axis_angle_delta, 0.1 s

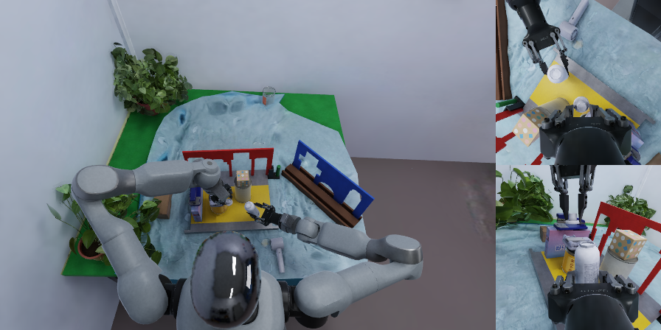R 441 -47 162, 49 78 -38, 87 -43 25, 43. L 437 51 237, 13 -22 -97, -65 72 -25, 31. Camera -132 -40 1397, 55 1 -84, 2 -100 1

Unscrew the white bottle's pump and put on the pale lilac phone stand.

right position: 0.7 -1.2 -0.4; rotation: 0.51 0.18 -0.84 5.7; gripper: 0.0
left position: 2.1 1.5 -0.9; rotation: 0.62 0.14 -0.77 5.1; gripper: 0.0
